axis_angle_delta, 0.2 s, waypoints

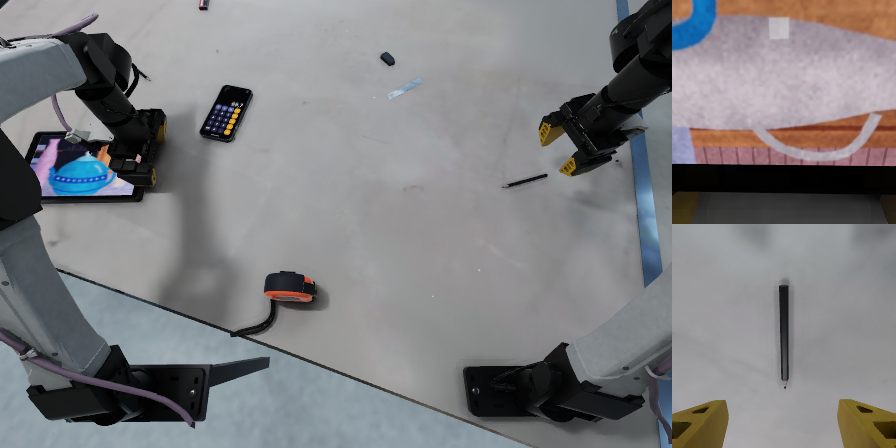R 391 -409 96, -1 1 -100, -96 -28 1, 54. L 436 380 13, -2 7 -100, 100 1 -2, 94. Camera 69 2 561, 37 -1 -93, -1 -100 1

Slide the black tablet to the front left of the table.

right position: 0.0 0.0 0.0; rotation: 0.38 0.93 0.00 0.1; gripper: 5.5
left position: 0.3 6.6 0.0; rotation: 0.54 0.01 0.84 9.4
